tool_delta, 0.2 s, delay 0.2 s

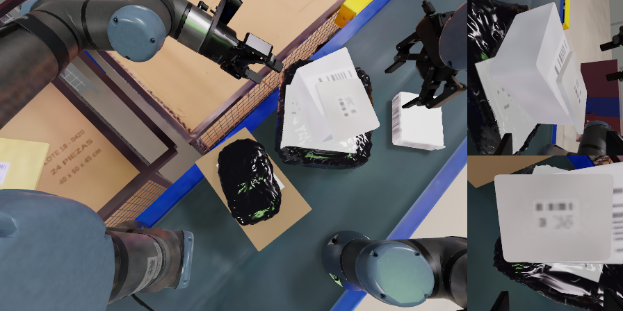R 346 486 289, -27 96 -6, -23 0 97, 88. L 75 492 333, 85 46 -27, 40 -88 -26, 88. Camera 1147, -2 96 28, 100 2 0

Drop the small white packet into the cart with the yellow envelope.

R500500500 L482512582484487490500
